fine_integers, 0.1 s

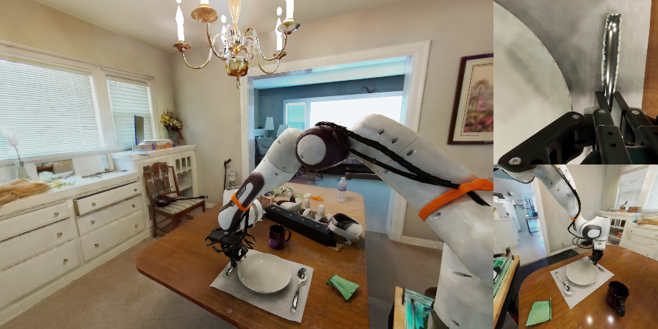R 665 -48 22, -2 4 -100, 99 16 -1, 10. Camera 147 516 627, 60 -77 -21, -79 -61 -1
66495,-4758,2183,-20140,-23547,-286,993

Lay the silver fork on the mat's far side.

67081,-5533,1784,-19976,-23975,-242,0
